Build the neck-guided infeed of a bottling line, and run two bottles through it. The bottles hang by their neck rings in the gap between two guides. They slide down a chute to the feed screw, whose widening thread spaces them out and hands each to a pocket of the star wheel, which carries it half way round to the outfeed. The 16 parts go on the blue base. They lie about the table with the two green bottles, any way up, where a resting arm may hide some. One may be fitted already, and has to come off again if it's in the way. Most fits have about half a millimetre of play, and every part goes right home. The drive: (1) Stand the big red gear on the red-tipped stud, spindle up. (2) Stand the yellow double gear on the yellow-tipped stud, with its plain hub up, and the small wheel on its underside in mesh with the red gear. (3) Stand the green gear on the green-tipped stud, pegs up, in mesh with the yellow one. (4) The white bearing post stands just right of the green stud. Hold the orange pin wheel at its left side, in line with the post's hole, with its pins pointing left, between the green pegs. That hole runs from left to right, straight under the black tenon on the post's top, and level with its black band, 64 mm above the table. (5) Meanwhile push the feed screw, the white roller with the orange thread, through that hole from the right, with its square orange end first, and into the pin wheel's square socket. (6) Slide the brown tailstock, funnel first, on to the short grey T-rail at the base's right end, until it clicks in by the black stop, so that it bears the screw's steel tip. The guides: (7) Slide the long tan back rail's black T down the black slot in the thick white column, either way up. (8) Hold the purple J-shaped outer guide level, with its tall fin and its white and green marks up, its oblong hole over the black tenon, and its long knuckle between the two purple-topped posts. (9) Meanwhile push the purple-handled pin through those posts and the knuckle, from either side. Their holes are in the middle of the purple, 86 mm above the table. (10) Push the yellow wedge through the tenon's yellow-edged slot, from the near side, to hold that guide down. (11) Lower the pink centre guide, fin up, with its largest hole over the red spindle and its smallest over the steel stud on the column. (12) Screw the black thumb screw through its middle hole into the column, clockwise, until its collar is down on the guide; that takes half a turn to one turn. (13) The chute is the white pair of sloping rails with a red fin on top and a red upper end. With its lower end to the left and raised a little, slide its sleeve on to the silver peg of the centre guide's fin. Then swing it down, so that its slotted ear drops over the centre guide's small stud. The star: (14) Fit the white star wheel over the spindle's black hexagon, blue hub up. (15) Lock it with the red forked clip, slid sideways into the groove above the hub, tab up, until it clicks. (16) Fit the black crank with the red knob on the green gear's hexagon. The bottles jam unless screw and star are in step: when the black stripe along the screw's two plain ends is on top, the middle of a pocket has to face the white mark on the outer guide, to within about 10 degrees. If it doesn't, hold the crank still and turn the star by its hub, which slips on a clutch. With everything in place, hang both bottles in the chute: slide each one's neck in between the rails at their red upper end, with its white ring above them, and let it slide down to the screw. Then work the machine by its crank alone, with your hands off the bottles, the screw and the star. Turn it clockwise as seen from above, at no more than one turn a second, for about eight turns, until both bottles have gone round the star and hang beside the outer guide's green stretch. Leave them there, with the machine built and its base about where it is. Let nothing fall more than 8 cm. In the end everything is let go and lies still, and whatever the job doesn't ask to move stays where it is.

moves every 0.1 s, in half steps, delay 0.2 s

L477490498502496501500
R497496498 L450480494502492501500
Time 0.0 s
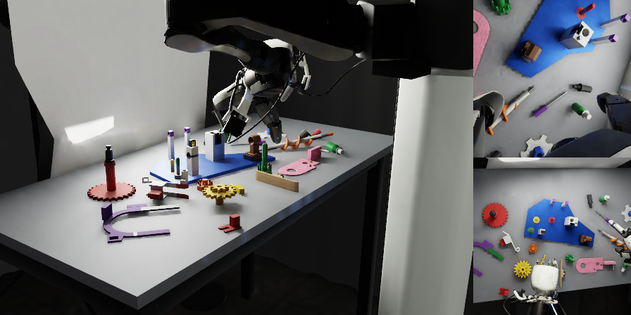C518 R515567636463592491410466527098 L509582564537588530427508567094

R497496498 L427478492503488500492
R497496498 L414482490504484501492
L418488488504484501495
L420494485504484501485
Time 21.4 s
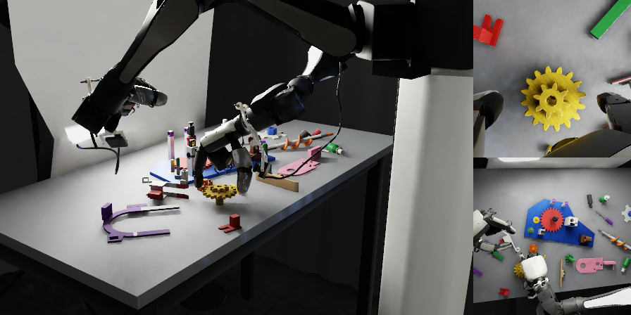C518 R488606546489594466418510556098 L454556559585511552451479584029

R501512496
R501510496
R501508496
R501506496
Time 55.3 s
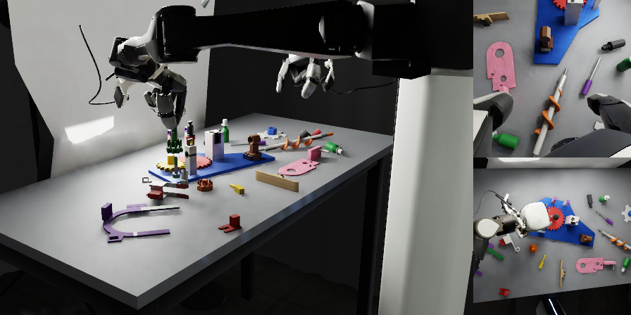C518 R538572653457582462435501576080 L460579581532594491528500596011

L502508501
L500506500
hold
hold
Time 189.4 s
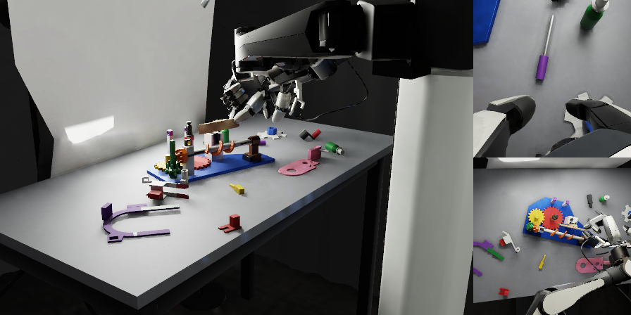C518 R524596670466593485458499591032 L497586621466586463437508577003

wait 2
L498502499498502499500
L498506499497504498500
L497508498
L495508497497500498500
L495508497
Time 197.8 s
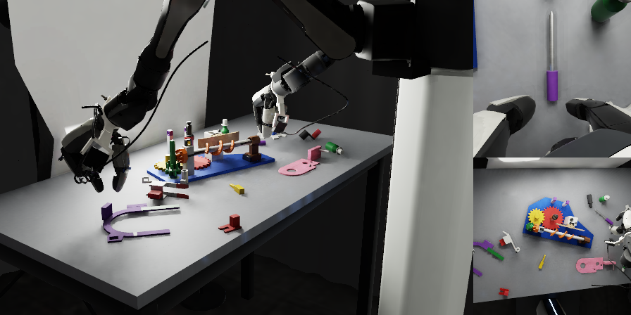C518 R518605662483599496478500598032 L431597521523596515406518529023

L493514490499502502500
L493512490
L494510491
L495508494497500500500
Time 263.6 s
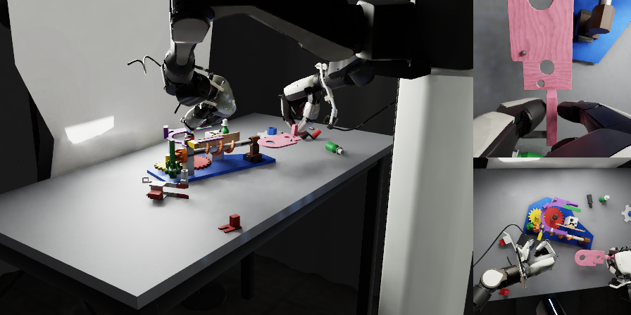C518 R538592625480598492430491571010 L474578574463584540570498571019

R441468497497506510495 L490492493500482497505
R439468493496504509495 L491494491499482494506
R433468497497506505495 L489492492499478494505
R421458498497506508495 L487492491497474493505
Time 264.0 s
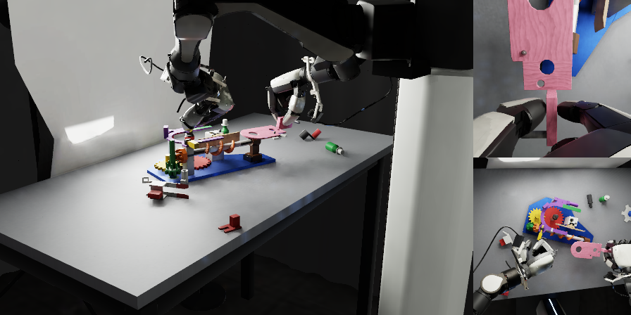C518 R527587625476597493434489574010 L472577573460585533560496580020

R440468494497504508495 L492494494501484496500
R439468493497502505495 L492494494499484494506
R433466497497504500495 L490494490497478490505
R418456498496506502495 L485490490497474493505
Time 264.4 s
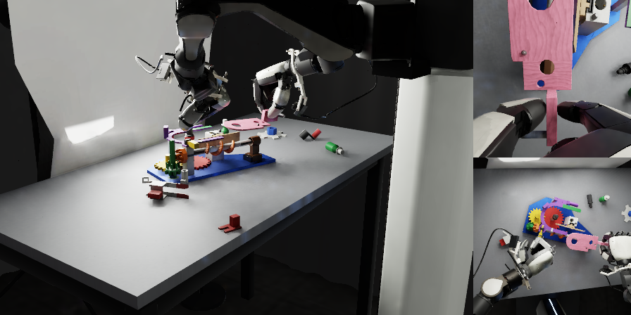C518 R517582626474596493436489576010 L470576571459587528549495587021

R439466493497502505495 L492494494499482494500
R438468491496502502495 L492494494499482492506
R433466497497502498495 L489494492497478490505
R423458497496504499495 L484490491499476492505
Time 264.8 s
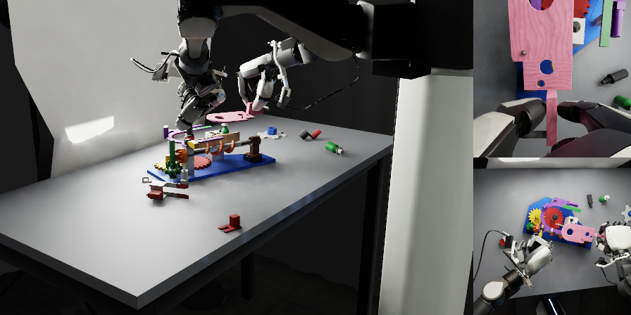C518 R507577626476597493438491578010 L468575570460590520536495593023

R423456495497504500495 L483490490500472490506
R423460492496502499495 L482490487498464486506
R435480491496502495495 L484490488499462484506
R450498491497502493495 L485488490500464483506
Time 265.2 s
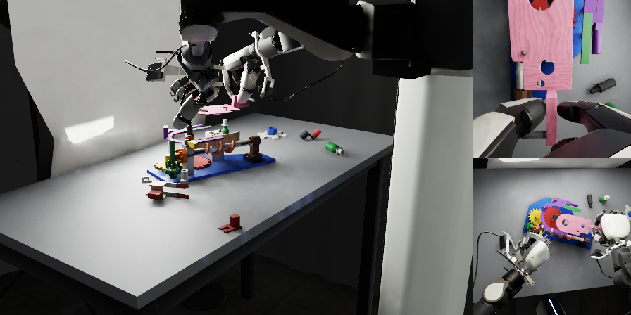C518 R495572627479597491440494580010 L465573568464593512518494598025

R473514490497502490495 L484488491502464484506
R486522492500502490495 L481490489500464486506
R493520495 L476488488499464487505
R494516498 L478488489500464483505
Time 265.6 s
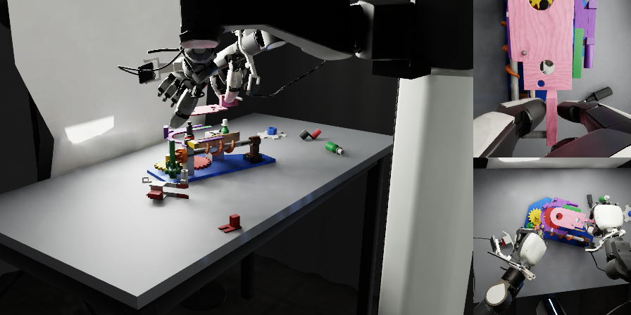C518 R488572626485598490441499581010 L462572565475597503491494599027

R497512500 L479490488501464481500
R498508503 L479490488501464478500
R498504503 L479490488499466477500
R498504503 L481490489498466474500
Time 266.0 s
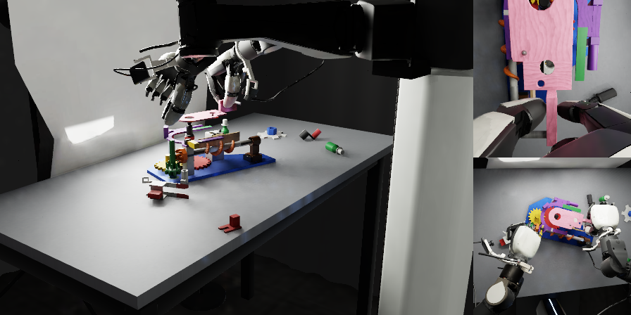C518 R488576626487599491442500581010 L458570563487599498466497594028

L481490489497468473500
L481490489497470473500
R500496503 L481488489498470472500
R499496504 L479488488499470470500
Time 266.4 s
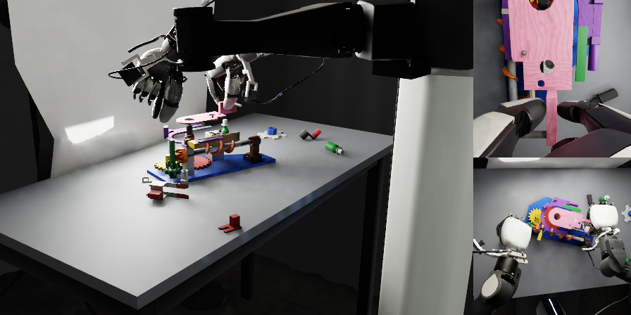C518 R487577626487599491442500581010 L453568560507600496444508582028

R499496504 L479490488498472472500
L483492490497478476500
L489494495500486483500
L491494496500488486500
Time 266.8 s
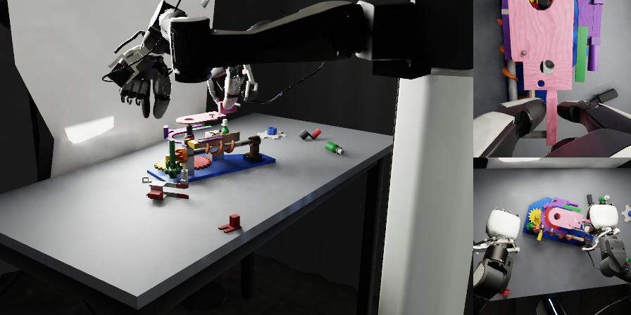C518 R487577626487599491442500581010 L450566557524597497433519572028

L489494495499486484500
L492496497500492490500
L494496498501494491500
L497496498500494490500
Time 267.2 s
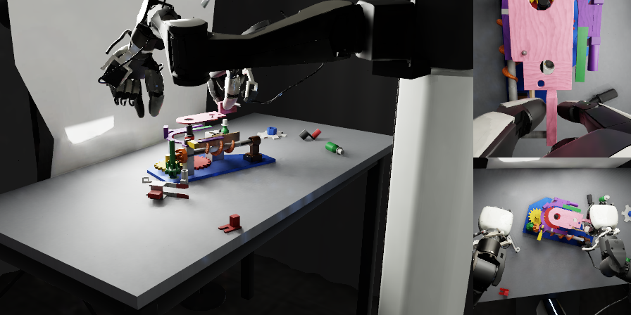C518 R487577626487599491442500581010 L447565556533594499429526565028

L495496497499494492500
L495496497500494493500
hold
hold
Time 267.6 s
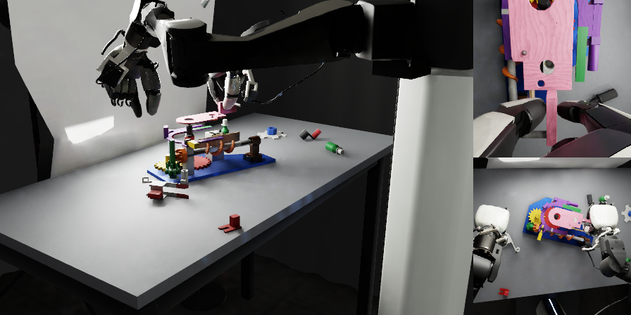C518 R487577626487599491442500581010 L446564555539592500428530562028

hold
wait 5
R500514500497498500495
R500526500
R502524501
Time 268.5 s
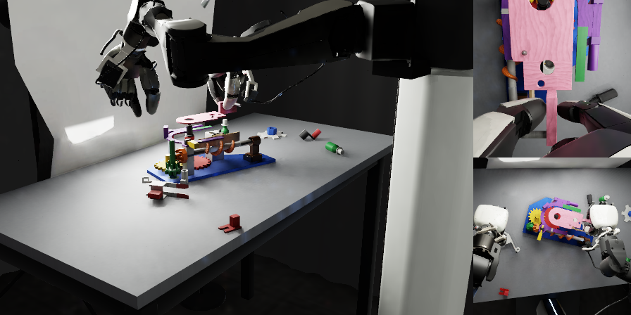C518 R487577626487599491441500581010 L446564555540592501428531562028

R502524504498500496495
R499520502
R499516502
R500516500
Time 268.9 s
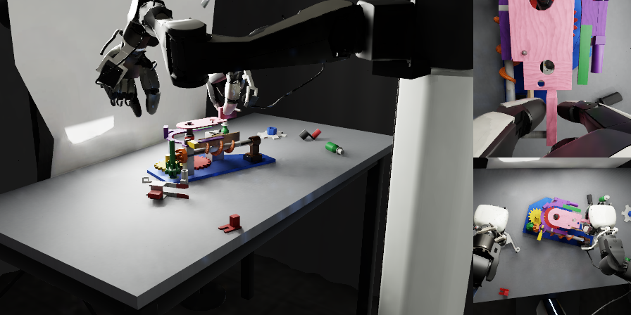C518 R487581627487599489441501581010 L446564555540592501428531562028

R500516497497500500495
R500514497
R500512497
R498510499
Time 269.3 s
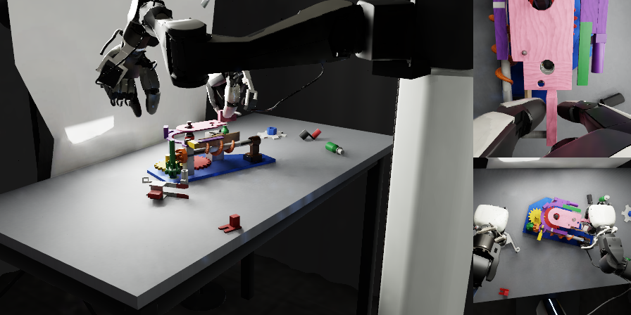C518 R487584627487598488441502581010 L446564555540592501428531562028

R498508499
R498506496
R498504496
R500502497
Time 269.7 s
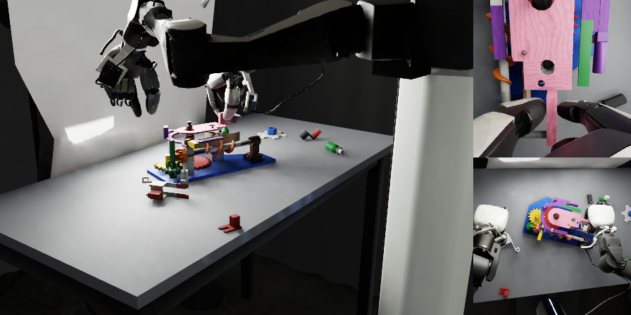C518 R487585627487598488441502581010 L446564555540592501428531562028

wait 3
R501506496498500499495
R502512494
R503512495500500497495
R502512497
R498512499
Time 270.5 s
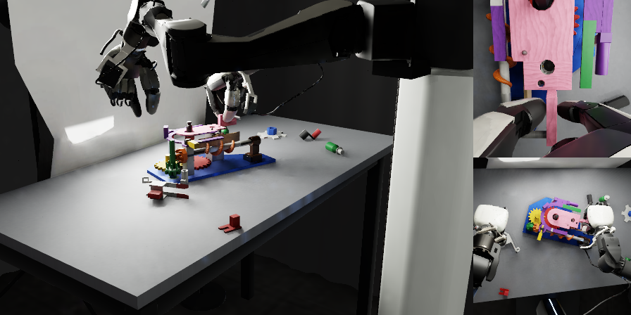C518 R487586626487598487441503581010 L446564555540592501428531562028

R500512500
R501514498
R500516497
R500514497
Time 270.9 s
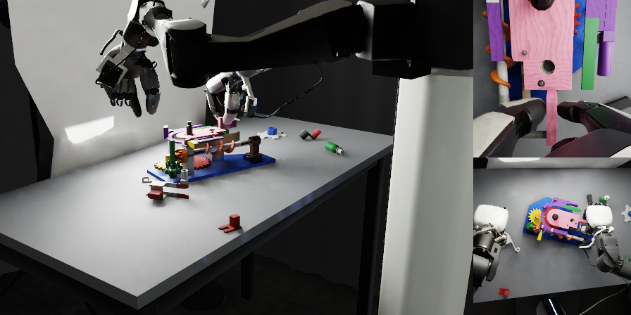C518 R487588626488598488441503581010 L446564555540592501428531562028

R502510497
R500500500
hold
hold
hold
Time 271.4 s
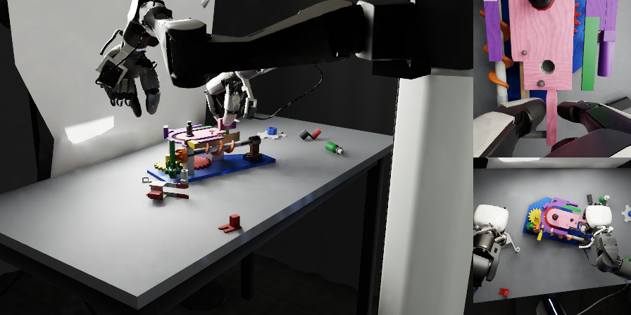C518 R487589627488599488441503581010 L446564555540592501428531562028

hold
R500502500502500501517
R500502500502500501517
R501502498500500500512
R501500498500500500507
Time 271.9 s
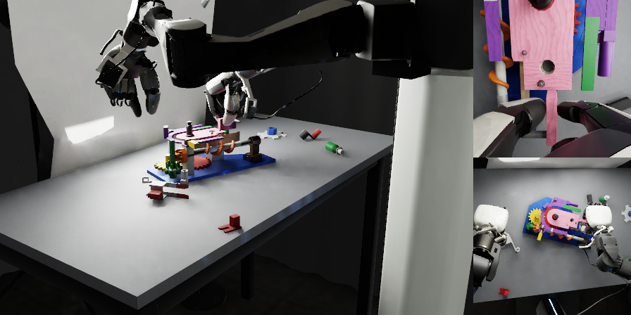C518 R487589626488598488441503581011 L446564555540592501428531562028

R500498500500500500506
R502500501500500500505
R500498500500500500505
hold
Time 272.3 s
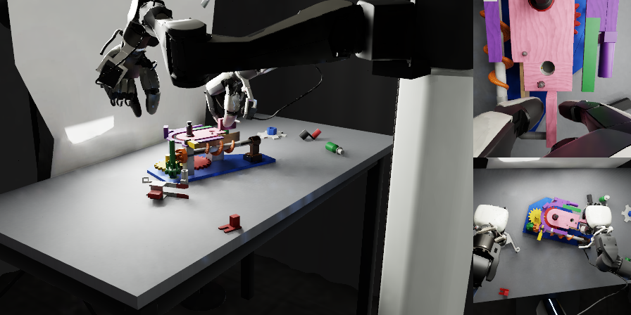C518 R487589626488598488441503581015 L446564555540592501428531562028

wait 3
R503476502
R503454502
R499438504506500512500
R495436507512496521500
R502452504517490524500
R505464506520488527500
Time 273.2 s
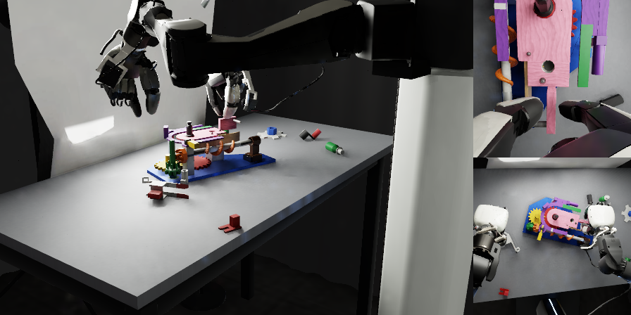C518 R487581626484598490440498580016 L446564555540592501428531562028

R507470515524486529506
R512480521523488526506
R511486530527488524507
R508492537530488524506
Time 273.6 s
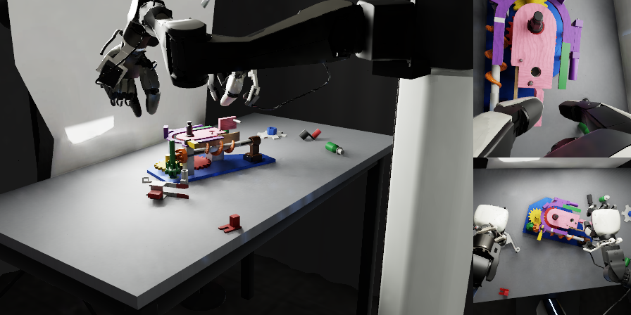C518 R485572627461592503436471571017 L446564555540592501428531562028

R506500543531486519507
R504504547533486516506
R502508546532484513507
R504508547532484513506
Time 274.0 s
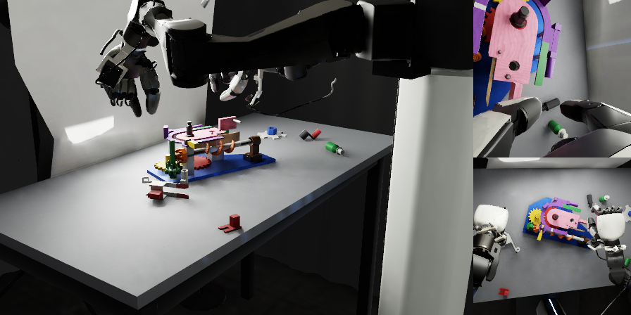C518 R484569632445582515436447556019 L446564555540592501428531562028

R503510544533482509506
R503510544534480507506
R502508543534478504507
R500508544535480503506
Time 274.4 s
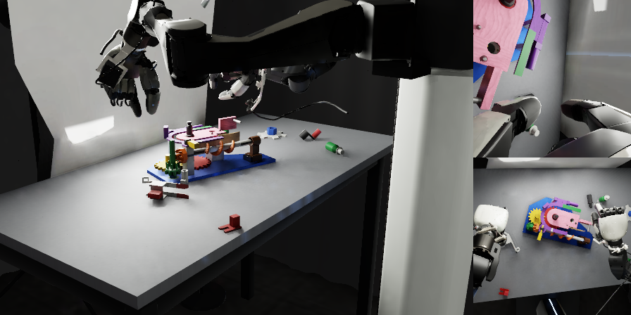C518 R483569637435573521436432536021 L446564555540592501428531562029

R500508544534480500506
R500508542536478498506
R497510539535478495506
R495510538535478495506
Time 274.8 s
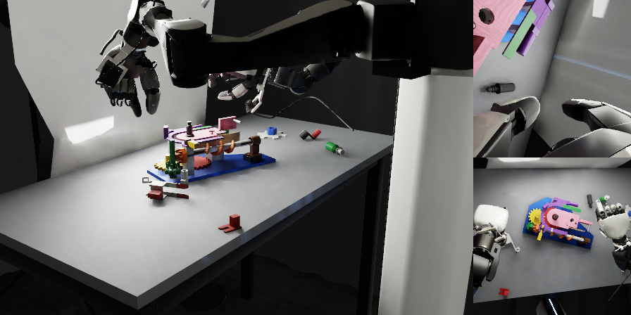C518 R482569642429566524434425508023 L446564555540592501428531562029

R493508537535478493506
R492506539533480491506
R492508539532482489505
R492508536534482487505
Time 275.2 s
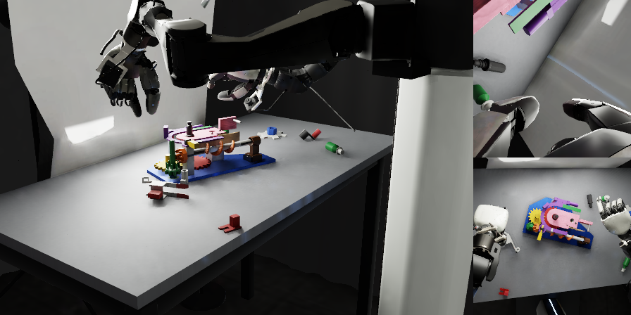C518 R482571647427563526432429480025 L446564555540592501428531562029

R491510533533482484500
R490514532530482482500
R489520526529484479500
R489522522528484478500
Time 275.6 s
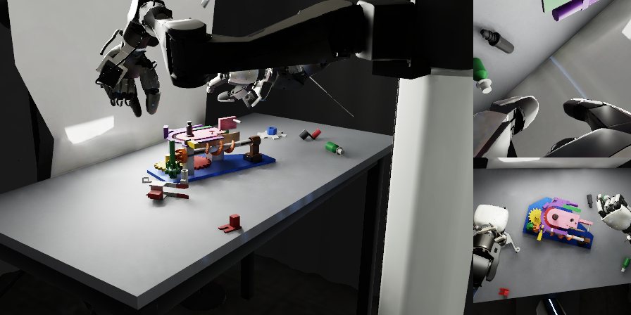C518 R481574652430565528430444455026 L446564555540592501428531562029

R490526515526484477500
R489528512526486477500
R487530508526488474500
R488534504525488471500
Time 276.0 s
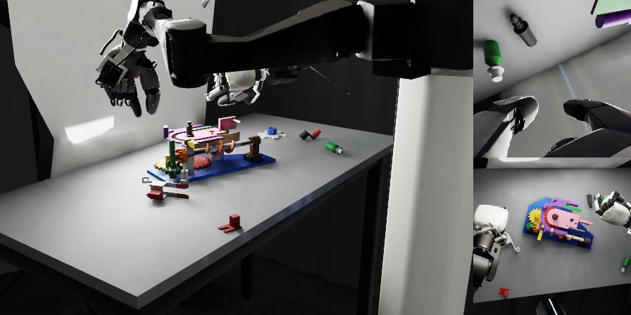C518 R481581657440572534429470437026 L446564555540592501428531562029

R486532500521490478500
R485528494516494484500
R489520492510496490500
R491518491503496495500
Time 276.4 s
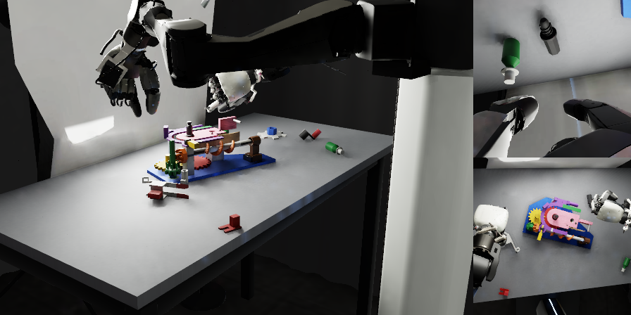C518 R481588658450576541429491430026 L446564555540592501428531562029

R495516494
R498518496
R499516494
R499516494
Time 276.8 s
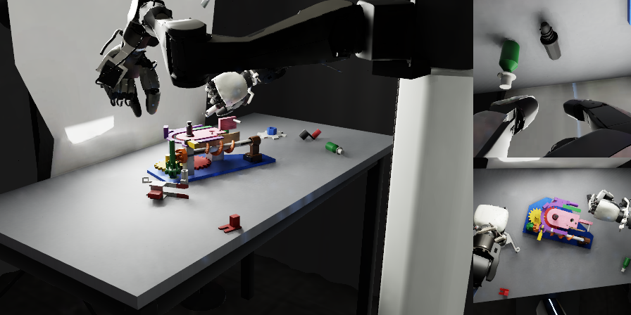C518 R479590658452577543430495429026 L446564555540592501428531562029

R501516496
R500516497
R500514497
R500512497
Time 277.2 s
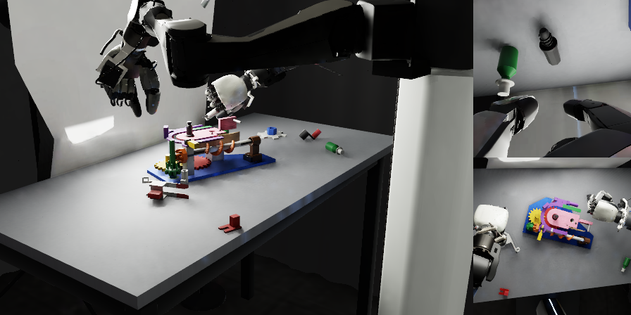C518 R479593657452577542430495429026 L446564555540592501428531562029

R500510497
R501508498
R500504497
R500502497
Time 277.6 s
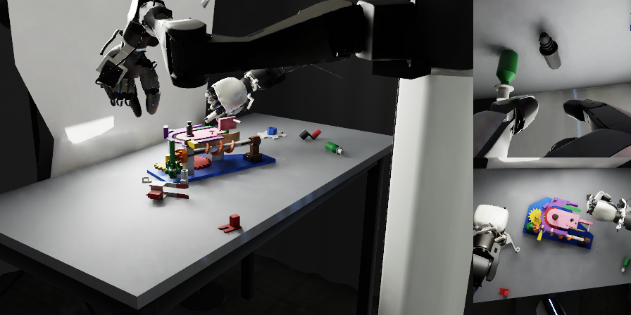C518 R479594657452577542430495429026 L446564555540592501428531562029

hold
hold
hold
hold
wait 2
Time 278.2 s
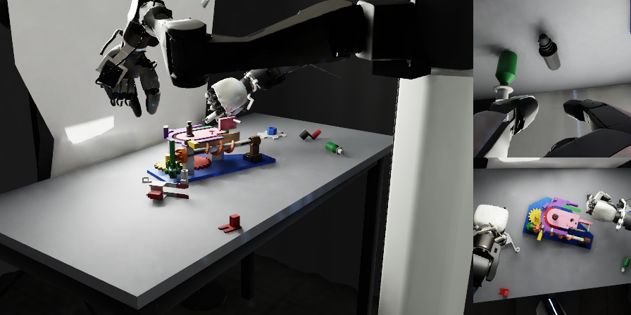C518 R479595657452577542430495429026 L446564555540592501428531562029

R500508500
R500514500
R501518498
R500518497
R500516497
R500512497
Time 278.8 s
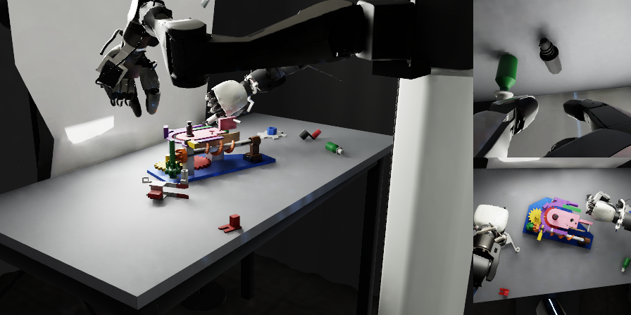C518 R479597657452577542430495429026 L446564555540592501428531562029

R500512497
R498514499
R500516500
R500518497
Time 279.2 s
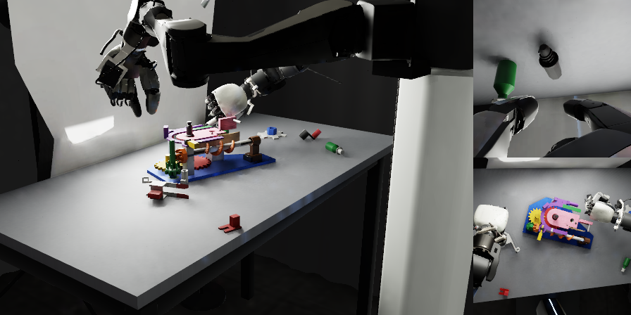C518 R479599657452577542430495429026 L446564555540592501428531562029

R500518497
R500514497
R500514497
R500514497
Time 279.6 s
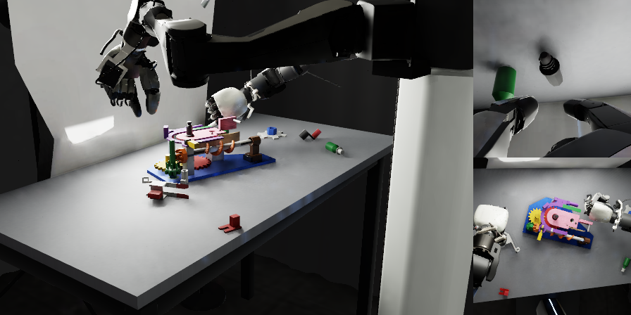C518 R479602657452577542430495429027 L446564555540592501428531562029

R500516497
R500518497
R500518497
R498514496
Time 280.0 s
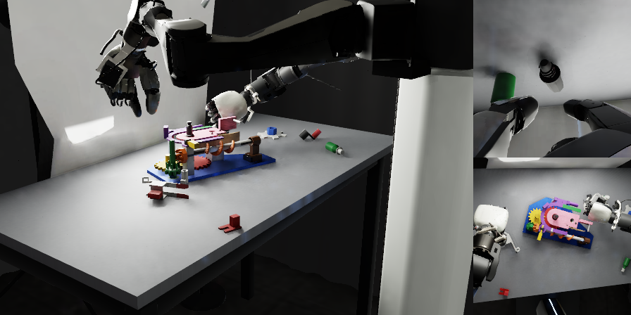C518 R479604657452577542430495429027 L446564555540592501428531562029

R498514496
R500514497
R500518497
R500516497
